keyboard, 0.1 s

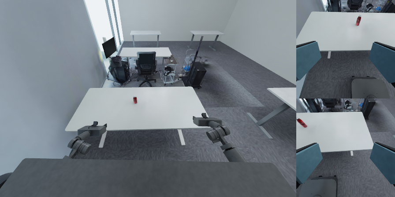R 417 685 457, 5 69 72, 100 -3 -3, 82. L -381 732 414, 3 67 74, 100 -3 -2, 82. Base. Camera 1122, 0 71 70, 100 -1 0

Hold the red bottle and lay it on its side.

B 5 1 0.1
